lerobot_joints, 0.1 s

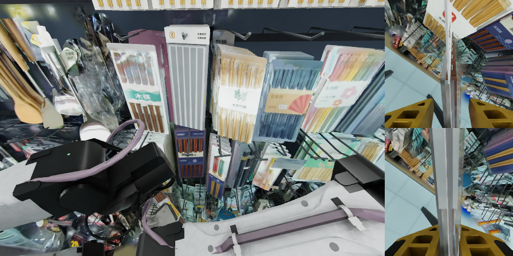R joints 96 85 61 -74 32 57, 62 -5 921, 53 -6 -84, 55 -73 40, 9. L joints -62 56 57 -73 -28 -99, 157 104 988, 54 -1 -84, 56 -74 37, 30. Camera -62 -26 1365, 79 3 -61, 2 -100 -1
{"right_j1.pos": 96.4, "right_j2.pos": 84.8, "right_j3.pos": 61.0, "right_j4.pos": -74.4, "right_j5.pos": 32.0, "right_j6.pos": 57.0, "right_grip.pos": 10, "left_j1.pos": -61.6, "left_j2.pos": 56.1, "left_j3.pos": 56.7, "left_j4.pos": -73.1, "left_j5.pos": -27.7, "left_j6.pos": -99.0, "left_grip.pos": 32}

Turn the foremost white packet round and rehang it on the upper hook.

{"right_j1.pos": 96.4, "right_j2.pos": 84.8, "right_j3.pos": 61.0, "right_j4.pos": -74.4, "right_j5.pos": 32.0, "right_j6.pos": 57.0, "right_grip.pos": 0, "left_j1.pos": -59.7, "left_j2.pos": 55.3, "left_j3.pos": 55.6, "left_j4.pos": -71.2, "left_j5.pos": -26.0, "left_j6.pos": -96.7, "left_grip.pos": 26}
